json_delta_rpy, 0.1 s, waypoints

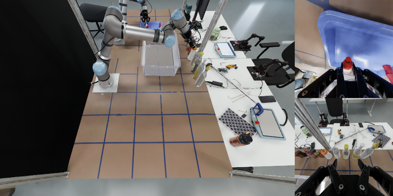R 823 -212 332, 64 0 -77, 1 -100 0, 75. L 409 617 57, 12 -64 -76, 93 34 -14, 31. Camera 436 -1116 995, -1 49 -87, 100 0 -1

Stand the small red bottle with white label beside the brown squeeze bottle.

{"right": {"position": {"x": 0.4, "y": 0.0, "z": -0.6}}, "left": {"position": {"x": 80.0, "y": -40.0, "z": 50.0}, "rotation": {"roll": 8.6, "pitch": -11.0, "yaw": -14.9}, "grip": 0.00}}
